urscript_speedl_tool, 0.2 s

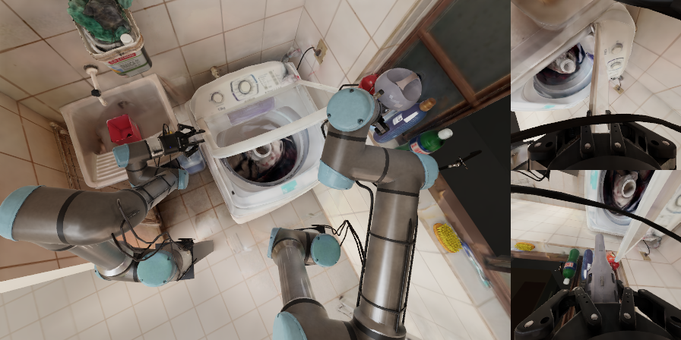R 361 586 325, 58 72 39, -56 0 83, 62. L -172 903 372, 83 37 42, -11 -63 77, 34. Camera 993, 5 97 25, 100 -5 0

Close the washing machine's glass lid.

speedl(in_tool([0.000, 0.000, 0.000, 0.00, 0.00, 0.00]), a=5) # right
rq_move(191) # right
speedl(in_tool([0.006, 0.077, -0.019, 0.07, -0.05, -0.23]), a=5) # left
rq_move(158) # left
